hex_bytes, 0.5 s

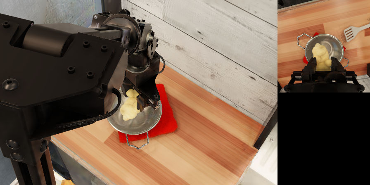R -2 549 325, 1 100 0, -64 0 76, 30. Camera 618, 0 86 52, 100 0 0

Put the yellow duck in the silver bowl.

84282587682382B7E48D5
